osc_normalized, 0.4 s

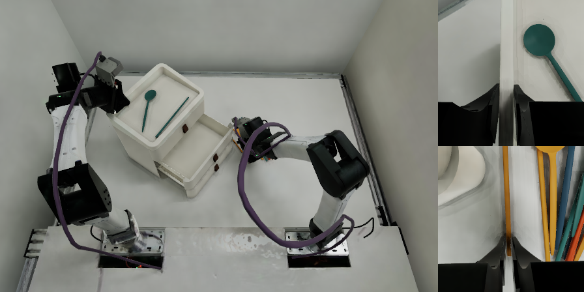R 319 -90 20, 43 26 -86, 51 -86 0, 4. L 392 333 267, 71 -48 -51, -56 -83 1, 16. Camera -182 37 964, 50 -1 -87, 0 -100 2

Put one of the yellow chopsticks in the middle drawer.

[0.016, -0.027, 0.280, -0.013, 0.016, -0.190, 1.00, 0.000, 0.000, 0.000, 0.000, 0.000, 0.000, 1.00]
